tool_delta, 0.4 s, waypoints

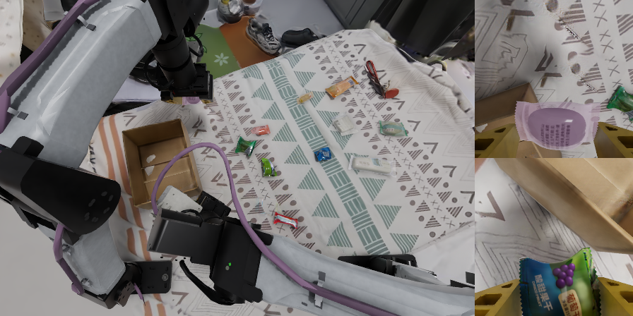R -94 472 8, -41 87 27, 51 -3 86, 49. L -104 399 267, 1 100 5, 100 -1 1, 52. Camera 551, 1 96 29, 100 -1 0

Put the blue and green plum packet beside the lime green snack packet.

R498614437462498565498 L500501499500501500498
